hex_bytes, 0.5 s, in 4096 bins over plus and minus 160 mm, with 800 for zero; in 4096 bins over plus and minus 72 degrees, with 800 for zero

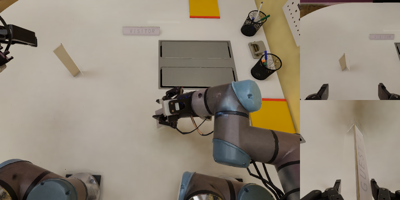R 20 588 214, -66 73 16, -25 -1 -97, 56. L -336 340 303, 0 87 49, 100 2 -2, 88. Camera 765, -1 92 39, 100 1 0

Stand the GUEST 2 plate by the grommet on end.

87E80087B8087FD7F79B0800800800800800800004
